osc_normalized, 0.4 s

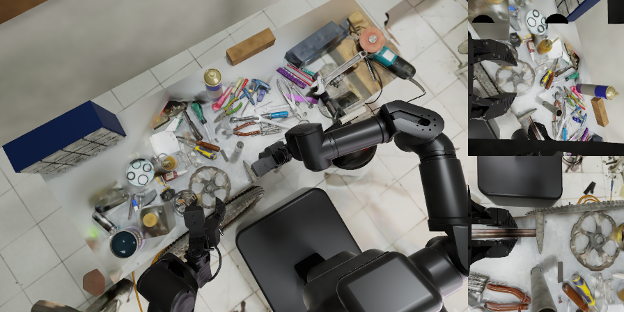R 401 -11 32, 0 25 -97, 100 -1 -1, 21. L 379 240 220, 46 -21 -86, -41 -91 0, 58. Camera 397 134 1110, 8 -5 -100, -49 -87 0

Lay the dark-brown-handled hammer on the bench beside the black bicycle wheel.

[-0.002, 0.002, -0.055, 0.000, 0.000, 0.000, 0.92, 0.000, 0.000, 0.000, 0.000, 0.000, 0.000, -0.08]
